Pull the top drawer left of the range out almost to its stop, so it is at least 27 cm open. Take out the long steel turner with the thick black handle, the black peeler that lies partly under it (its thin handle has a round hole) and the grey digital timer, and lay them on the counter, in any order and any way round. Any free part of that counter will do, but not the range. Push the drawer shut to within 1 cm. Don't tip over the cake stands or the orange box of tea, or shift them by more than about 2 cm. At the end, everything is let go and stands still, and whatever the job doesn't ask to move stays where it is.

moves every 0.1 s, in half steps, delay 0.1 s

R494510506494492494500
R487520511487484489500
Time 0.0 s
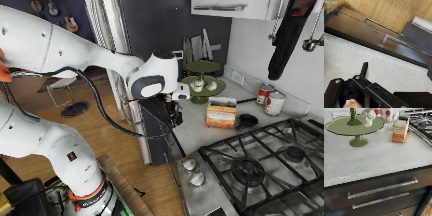C534 R496619395496597524434480572089e404512319

R479534519479474481488
R473544525475468475488
R471550527473466471484
R471552529471464471494
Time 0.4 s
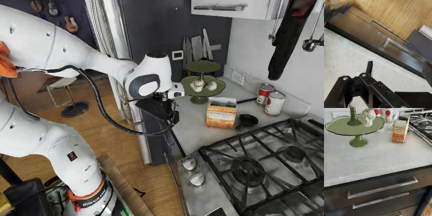C534 R493623398501599514424492564077e404512321

R473550527470464469488
R475548527470464469494
R477546527472464469489
R477546527473464471494
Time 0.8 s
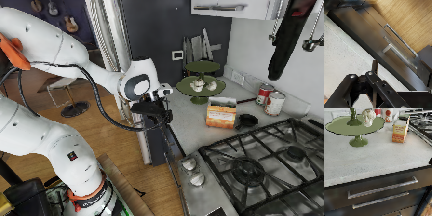C534 R487631402516599499412515545064e404511327

R479546525473466471487
R481546525473466471492
R483548525473466471487
R483548527473464471494
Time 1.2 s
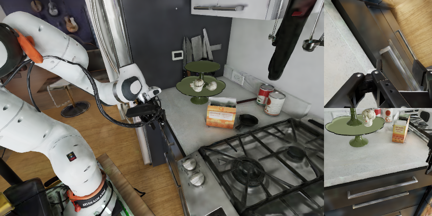C534 R483638406532594489409534523050e405511334

R484552531473464471483
R484554535473464471488
R490560543475466473491
R498566550475466473500
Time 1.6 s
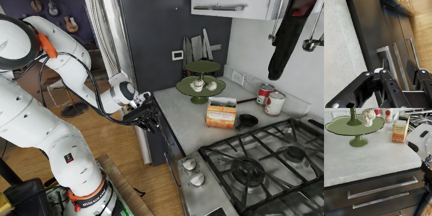C534 R479646410549586484413549499033e410511343

R519572553477472479500
R535576558479480483500
R543574558485486489500
R547572552490492493500
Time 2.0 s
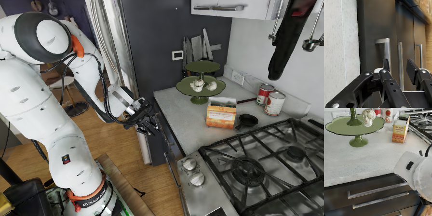C534 R481655415561577483421558480033e422512355

R544564542494498496500
R540552532
R535540524
R529526517
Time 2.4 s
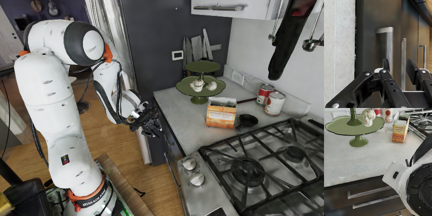C534 R485664419561577482421557476033e436517363

R527518513
R524514509
R526512509
R526514507
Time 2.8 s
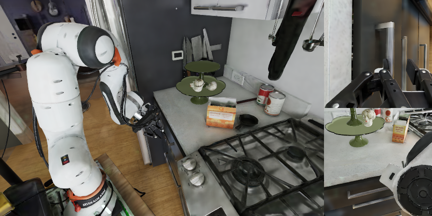C534 R486667421561577481421557476033e440519366

R526516507
R524516507
R520510507
R518506505
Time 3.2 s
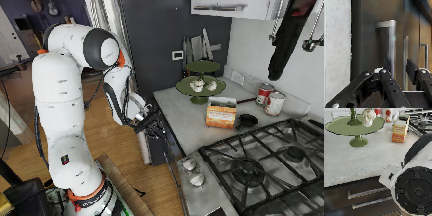C534 R488669421561577481421557477033e443520367

R516500505
R516498503
R514496503
R514496503
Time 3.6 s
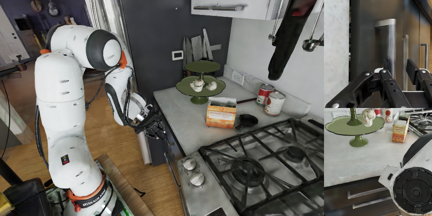C534 R488669421561577481421557477033e444521368

R512498503
R508500502
hold
hold
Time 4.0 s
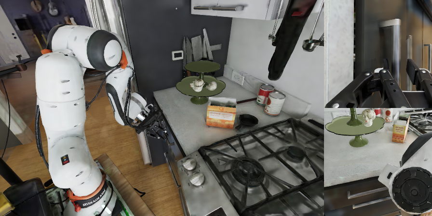C534 R490669421562576481422558477033e444521368

hold
hold
hold
R498498500500498498467
R498498500500498498467
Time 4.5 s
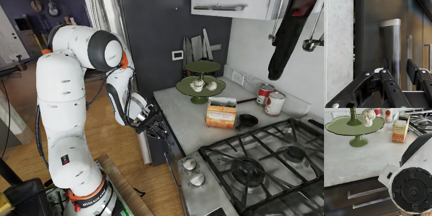C534 R490669421562576481422558477032e444521368

R498498500500498500469
R498500500500500500480
R496500498500500500485
R496500498500500500485
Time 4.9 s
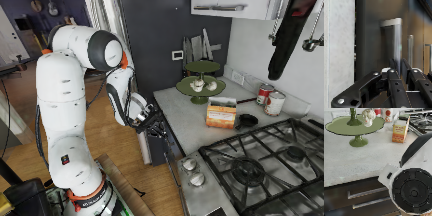C534 R490669422563576481422559477015e444521368

R496500498500500500485
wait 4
R480500493
R463500488
R435500481
R411500472
R409500473
